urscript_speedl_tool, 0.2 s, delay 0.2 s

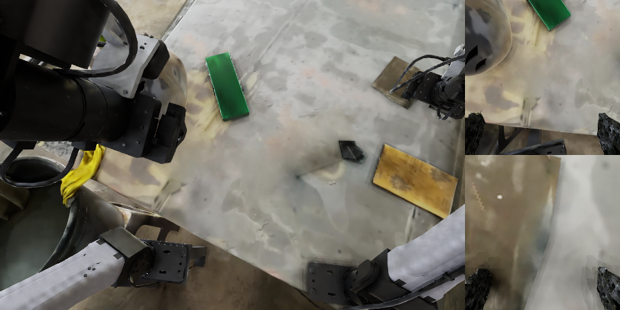R 475 540 359, 20 89 42, 87 3 -49, 88. L -134 282 163, 14 91 40, 94 1 -35, 93. Camera 552, -6 93 37, 100 6 0

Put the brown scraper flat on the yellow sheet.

speedl(in_tool([0.000, 0.035, -0.002, 0.01, 0.00, -0.01]), a=5) # right
rq_move(17) # right
speedl(in_tool([0.000, 0.000, 0.000, 0.00, 0.00, 0.00]), a=5) # left
rq_move(0) # left
